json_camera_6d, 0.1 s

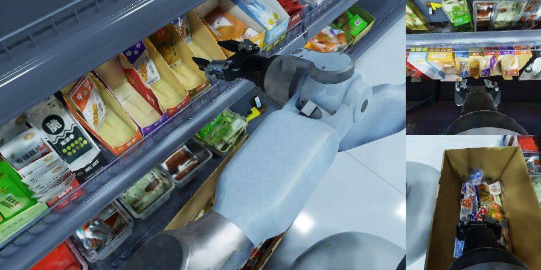R 133 235 918, -24 74 63, -77 -54 34, 37. L 10 -175 681, -62 -40 67, -75 56 -36, 70. Camera 1179, 0 -53 -85
{"right": {"position": [0.133, 0.235, 0.918], "rotation": [-0.587, 0.407, -0.700, -0.774, -0.536, 0.337], "gripper": 0.037}, "left": {"position": [0.010, -0.175, 0.681], "rotation": [0.240, 0.724, 0.647, -0.745, 0.564, -0.355], "gripper": 0.070}}

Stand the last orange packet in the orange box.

{"right": {"position": [0.133, 0.235, 0.918], "rotation": [-0.586, 0.408, -0.700, -0.774, -0.536, 0.336], "gripper": 0.036}, "left": {"position": [0.017, -0.170, 0.674], "rotation": [0.235, 0.725, 0.647, -0.747, 0.561, -0.357], "gripper": 0.070}}
